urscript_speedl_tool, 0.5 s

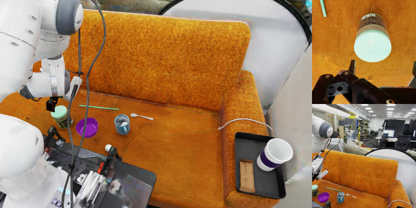R -505 883 674, -30 95 2, -16 -3 -99, 88. Camera 1065, 0 79 61, 100 0 0

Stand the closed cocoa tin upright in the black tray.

speedl(in_tool([0.001, -0.001, -0.001, 0.00, 0.00, 0.00]), a=5)
rq_move(0)
